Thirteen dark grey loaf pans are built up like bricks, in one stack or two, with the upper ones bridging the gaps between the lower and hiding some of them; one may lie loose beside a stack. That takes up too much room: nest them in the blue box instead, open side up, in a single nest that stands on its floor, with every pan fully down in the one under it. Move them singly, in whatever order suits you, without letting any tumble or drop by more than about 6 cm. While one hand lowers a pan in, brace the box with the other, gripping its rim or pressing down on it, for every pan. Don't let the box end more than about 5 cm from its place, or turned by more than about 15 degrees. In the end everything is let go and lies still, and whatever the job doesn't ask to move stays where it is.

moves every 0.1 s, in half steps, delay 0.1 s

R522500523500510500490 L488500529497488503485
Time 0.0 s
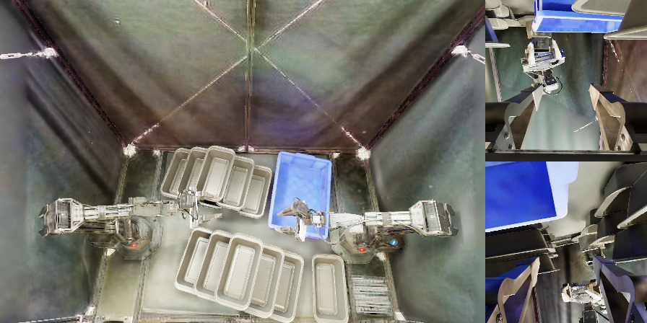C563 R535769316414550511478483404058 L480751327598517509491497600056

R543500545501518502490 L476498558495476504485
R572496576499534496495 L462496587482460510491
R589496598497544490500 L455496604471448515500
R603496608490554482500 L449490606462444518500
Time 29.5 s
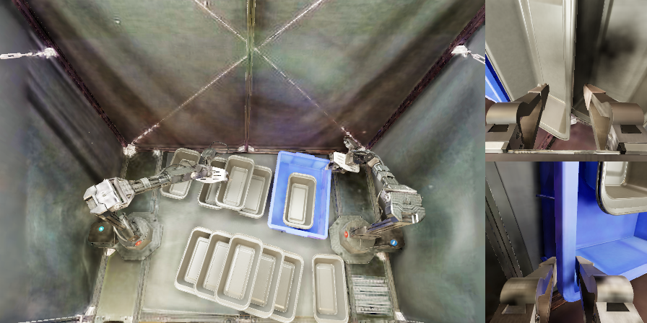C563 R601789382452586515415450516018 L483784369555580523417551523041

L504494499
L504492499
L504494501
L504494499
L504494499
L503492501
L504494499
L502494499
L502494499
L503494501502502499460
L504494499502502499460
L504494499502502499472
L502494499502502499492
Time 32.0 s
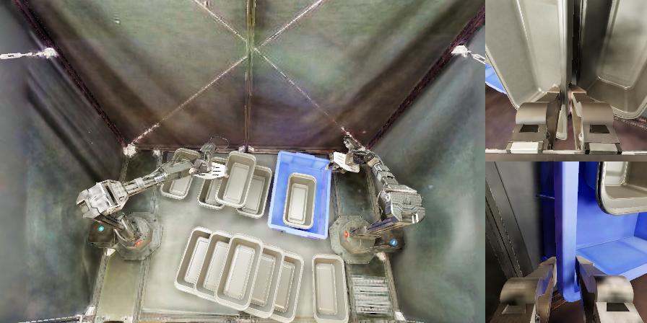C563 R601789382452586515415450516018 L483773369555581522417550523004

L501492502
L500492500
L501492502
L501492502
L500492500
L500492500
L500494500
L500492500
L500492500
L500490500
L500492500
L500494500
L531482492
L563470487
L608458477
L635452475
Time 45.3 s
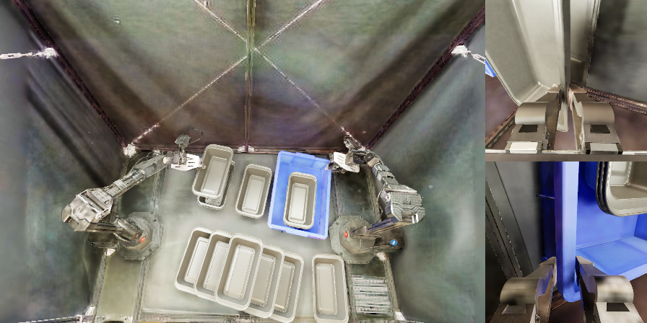C563 R601789382452586515415450516018 L465772379556578527417551522005

L659474473
L661470471
L657470466504502501496
L656470464
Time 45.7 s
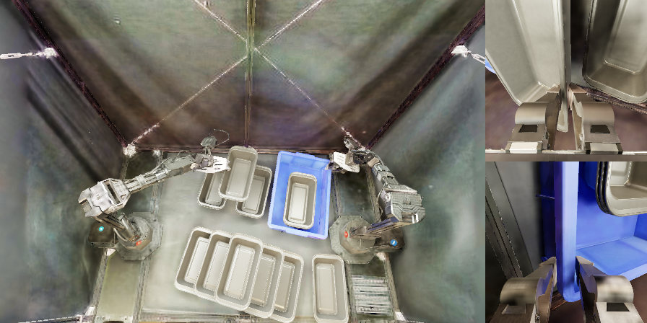C563 R601789382452586515415450516018 L492767374556578528417552521005

L654470458504500501496
L653472454504498501496
L653474448
L652478444
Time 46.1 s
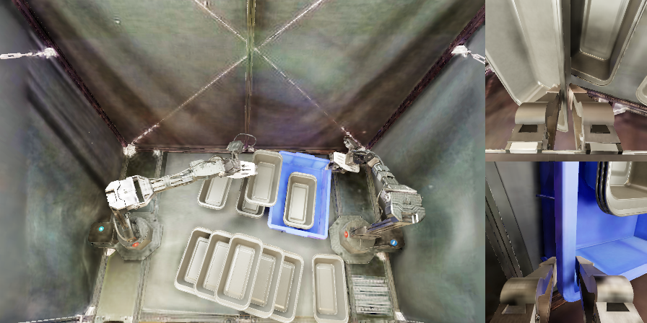C563 R601789382452586515415450516018 L519764366555579529416551520005

L647490441503500497496
L643500442
L625524450
L610536457
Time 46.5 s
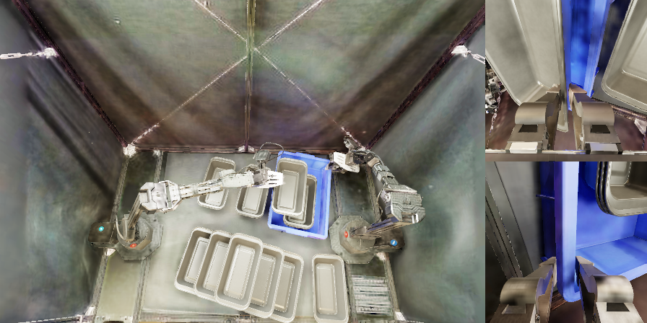C563 R601789382452586515415450516018 L541766357555579529416551519005

L576548476
L549552489
L527546500
L520536502503500495496
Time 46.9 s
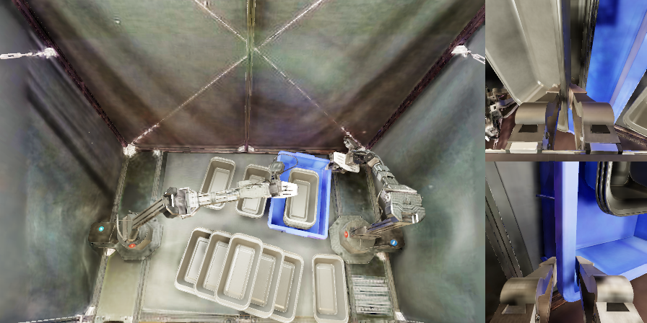C563 R601789382452586515415450516018 L553779352554579529416550520005

L512512505503500495496
L506498505
L501488502
L501488502
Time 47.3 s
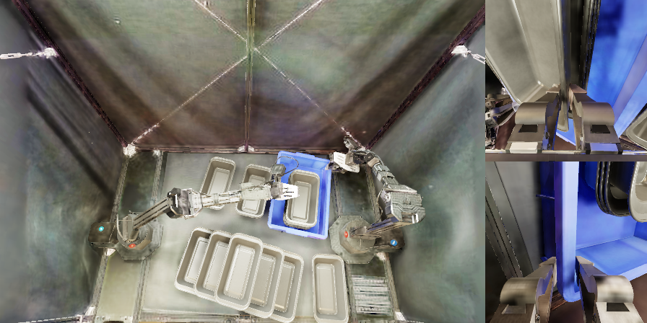C563 R601789382452586515415450516018 L555783352555578530416551520005

L499488503
L501486502
L498486501
L501486502
L500486500
L500486500
L500486500
L499486503
L499484503
L500484500
L500484500
L501482502
L501480502
L501482502
L501484502
L502486499
L500484500
L489464504501500497538
L475444508501500497538
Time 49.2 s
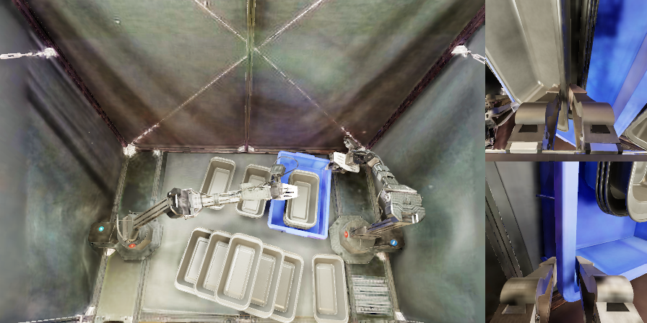C563 R601789382452586515415450516018 L555784352554578530416551520013

L446424521501500496529
L420414533501500496509
L389430554499500498500
L369446564
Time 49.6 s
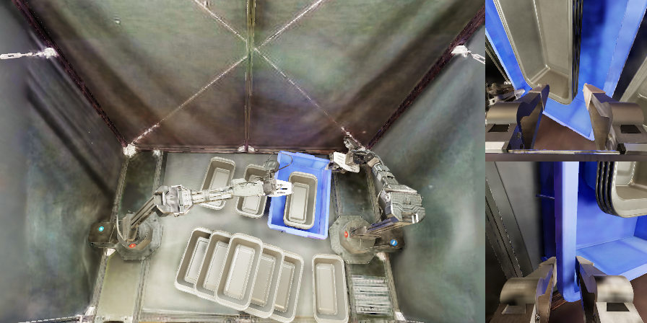C563 R601789382452586515415450516018 L543773355556578529417552521041

L357466564500502500500
L352478557498504501500
L349492545498504501500
L349500539496504501500
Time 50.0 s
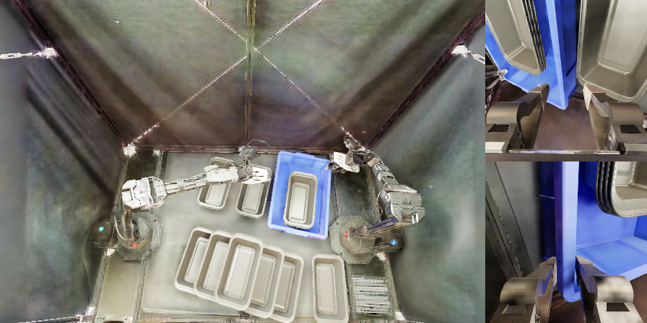C563 R601789382452586515415450516018 L518768365556578527417551524041

L346510531
L346518529
L347528521494498502500
L348538516494498502500
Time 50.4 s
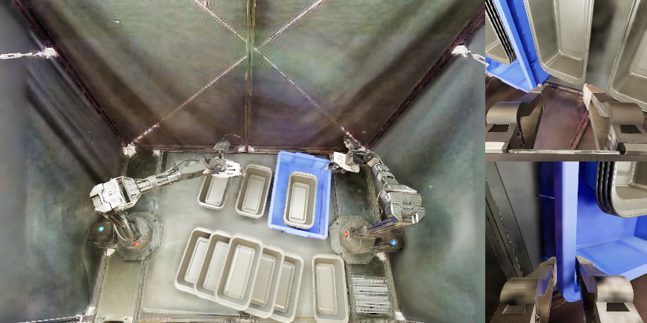C563 R601789382452586515415450516018 L492770371556579525418551526041

L351550511494496502500
L353560506494496500500
L370576501494496500500
L386584496492496500500
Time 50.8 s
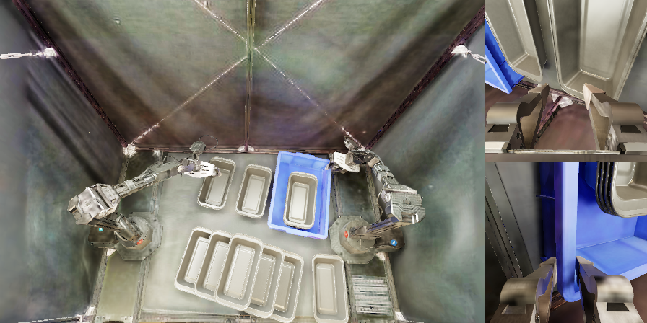C563 R601789382452586515415450516018 L467778373557579525418550527041

L425584494492494500500
L457578497494494500500
L496576499492496502500
L517576507492494502500
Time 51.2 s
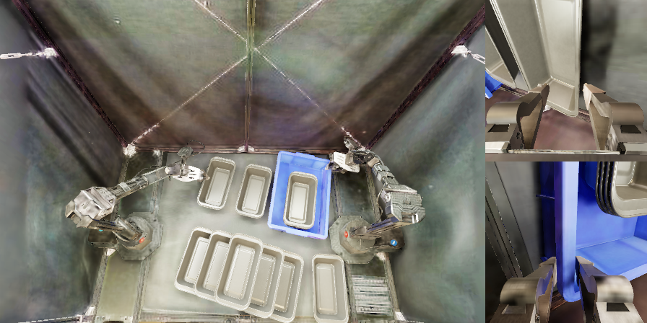C563 R601789382452586515415450516018 L458789373557578525418551527041

L523566505492496502500
L524550503494498500500
L515532500
L508518500
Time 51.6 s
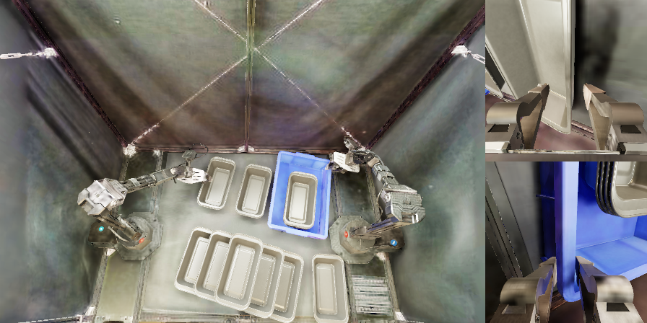C563 R601789382452586515415450516018 L461796375556579525417551524041

L507512496
L505512496
L505510496
L503510495
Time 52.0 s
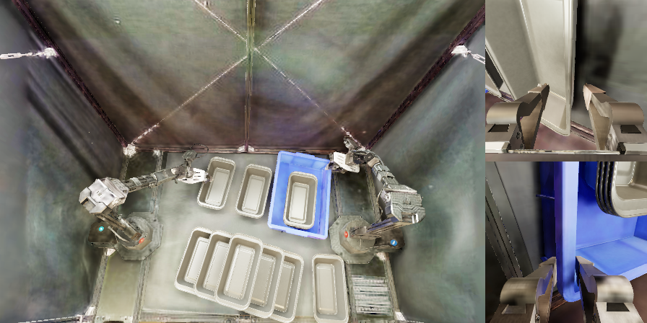C563 R601789382452586515415450516018 L461797375556579525418552523041

L503512495
L503510497
L505510494
L505510494
L505510494
L503512495
L503510497
L505510494
L503506497
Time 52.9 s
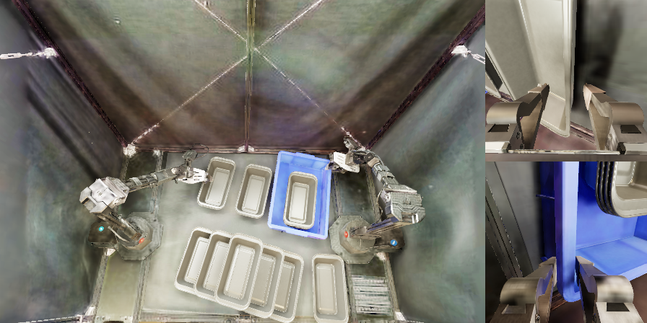C563 R601789382452586515415450516018 L461797375556579524418552523041

L503506497
L503506495
L503506495
L503506497
L503506497
L503506495
L503506497
L503506497
L503506495
L503506497
L503508495
L503506497
L503506497
L501508496498502501460
L501506497498502501460
L501508496498502501473
L503508495498502501492
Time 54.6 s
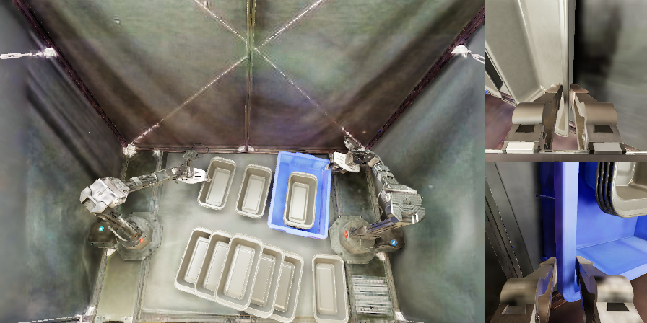C563 R601789382452586515415450516018 L462797375556579524418552524004

L501510496
L501508496
L501508496
L501490496
L500472494
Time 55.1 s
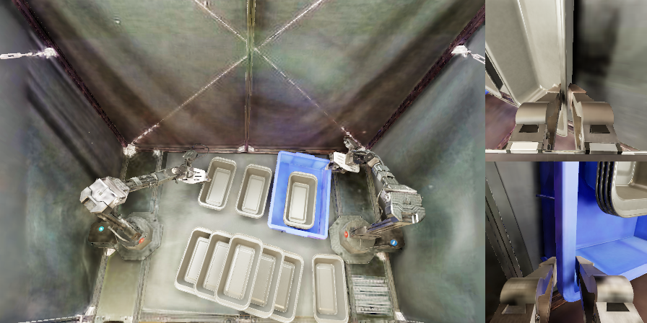C563 R601789382452586515415450516018 L461797375556579524417551523004

L503438497
L503412501
L503444503
L501484504
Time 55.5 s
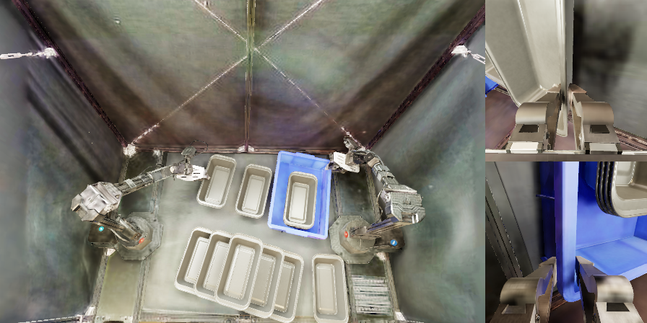C563 R601789382452586515415450516018 L462788374556579523417552523004

L501506502
L501506502
L501506502
L500508500
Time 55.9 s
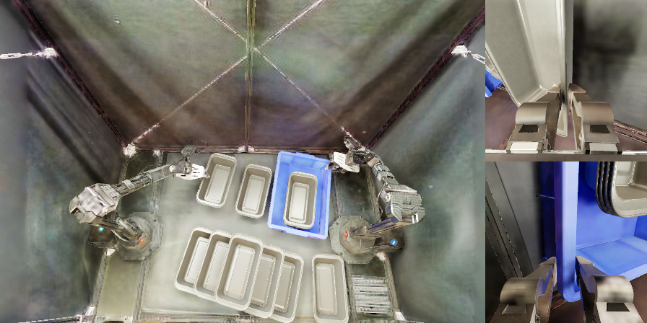C563 R601789382452586515415450516018 L462787374556579524418551524004

L500508500
L500508500
L500506500
L498506501
L501504502
L500506500
L500506500
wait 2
L526486509
L549468516
L593448517
L621438512
